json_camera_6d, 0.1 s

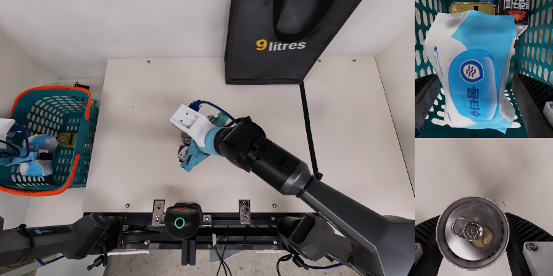R -43 4 547, -43 -2 90, 57 -78 25, 57. L -562 60 647, 1 13 99, 100 6 -2, 84. Camera 827, -1 -29 -96
{"right": {"position": [-0.043, 0.004, 0.547], "rotation": [-0.702, -0.620, -0.351, 0.568, -0.784, 0.249], "gripper": 0.057}, "left": {"position": [-0.562, 0.060, 0.647], "rotation": [0.061, -0.990, 0.126, 0.998, 0.060, -0.017], "gripper": 0.084}}

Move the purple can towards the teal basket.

{"right": {"position": [-0.088, 0.001, 0.551], "rotation": [-0.721, -0.591, -0.362, 0.537, -0.806, 0.248], "gripper": 0.046}, "left": {"position": [-0.562, 0.074, 0.687], "rotation": [0.047, -0.991, 0.122, 0.999, 0.045, -0.021], "gripper": 0.073}}
